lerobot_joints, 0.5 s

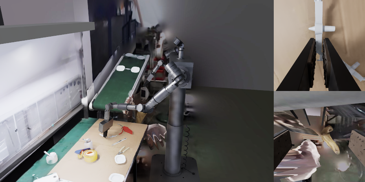R joints 65 -106 -59 -142 30 86 -8, 295 -454 324, 55 -3 -83, -3 -100 2, 78. L joints 39 108 -70 -36 -21 66 -15, 588 205 31, 14 -5 -99, -38 -93 -1, 8. Camera 88 1769 1053, 13 -93 -34, -99 -13 0
{"right_j1.pos": 64.8, "right_j2.pos": -105.8, "right_j3.pos": -59.3, "right_j4.pos": -142.1, "right_j5.pos": 30.3, "right_j6.pos": 86.0, "right_j7.pos": -8.2, "right_grip.pos": 100, "left_j1.pos": 39.0, "left_j2.pos": 108.3, "left_j3.pos": -70.2, "left_j4.pos": -36.4, "left_j5.pos": -21.4, "left_j6.pos": 66.2, "left_j7.pos": -15.0, "left_grip.pos": 10}

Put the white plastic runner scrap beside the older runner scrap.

{"right_j1.pos": 64.7, "right_j2.pos": -105.7, "right_j3.pos": -58.8, "right_j4.pos": -142.0, "right_j5.pos": 30.7, "right_j6.pos": 86.0, "right_j7.pos": -8.3, "right_grip.pos": 100, "left_j1.pos": 38.8, "left_j2.pos": 108.6, "left_j3.pos": -70.2, "left_j4.pos": -34.9, "left_j5.pos": -21.5, "left_j6.pos": 65.0, "left_j7.pos": -14.6, "left_grip.pos": 4}
